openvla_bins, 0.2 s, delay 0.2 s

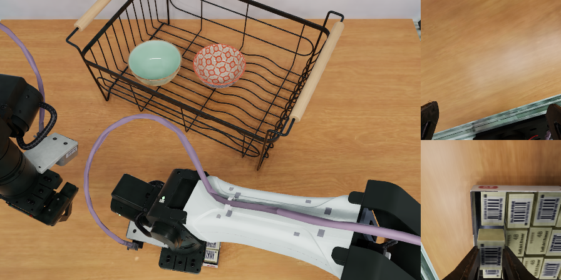R -41 194 667, -2 47 88, 15 -87 47, 19. L -276 103 615, -1 51 86, 91 36 -21, 92. Camera 721, 0 -49 -87

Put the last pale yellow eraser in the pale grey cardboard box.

128 128 128 128 128 128 33 128 128 128 128 128 128 254
